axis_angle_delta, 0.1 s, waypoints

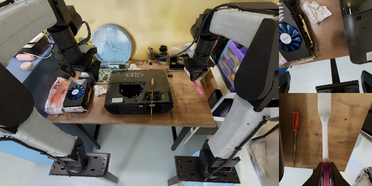R 334 -222 149, 2 -5 -100, 19 -98 5, 11. L 274 232 209, 5 0 -100, -20 -98 -1, 98. Camera -80 -6 548, 63 4 -78, 4 -100 -2

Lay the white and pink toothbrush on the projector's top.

right position: -1.9 5.7 1.6; rotation: -0.05 -0.57 -0.82 4.4; gripper: 0.0
left position: 0.0 -0.1 -0.1; rotation: 0.03 1.00 -0.02 0.2; gripper: 9.8
